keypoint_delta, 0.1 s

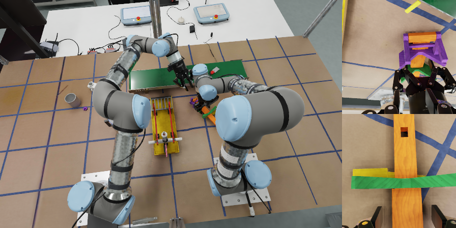R 196 1000 492, 18 95 -25, -81 0 -58, 66. L 91 873 577, 45 67 -59, 81 -2 59, 37. Camera 1019, -2 91 42, 100 2 0

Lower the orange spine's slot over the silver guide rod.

R498489503496499497503499502 L500500500504500502496500497
